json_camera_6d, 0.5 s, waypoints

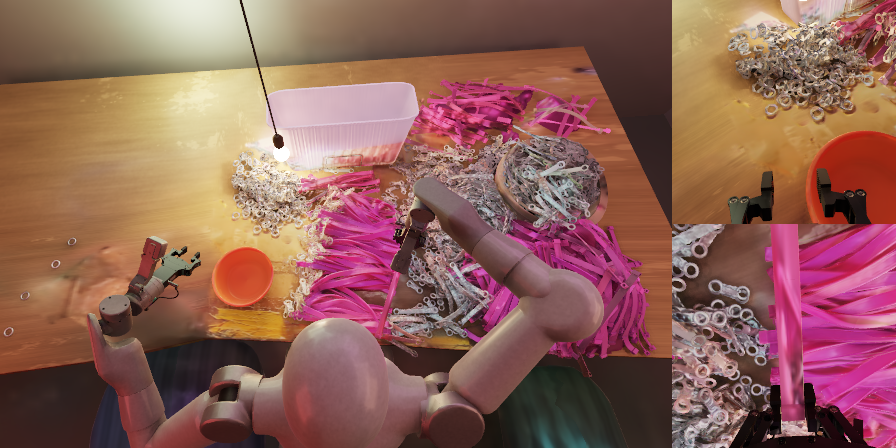R 208 64 1068, -1 46 89, -94 -31 15, 17. L -416 86 1018, 30 -49 82, 92 37 -12, 35. Camera 1198, -1 -39 -92
{"right": {"position": [0.208, 0.064, 1.068], "rotation": [-0.345, 0.832, -0.434, -0.939, -0.311, 0.149], "gripper": 0.017}, "left": {"position": [-0.416, 0.086, 1.018], "rotation": [0.244, -0.792, -0.560, 0.921, 0.370, -0.121], "gripper": 0.035}}

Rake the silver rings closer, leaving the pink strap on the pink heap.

{"right": {"position": [0.072, 0.051, 1.093], "rotation": [-0.728, 0.556, -0.402, -0.678, -0.670, 0.302], "gripper": 0.000}, "left": {"position": [-0.344, 0.122, 1.015], "rotation": [0.447, -0.703, -0.554, 0.713, 0.653, -0.254], "gripper": 0.035}}
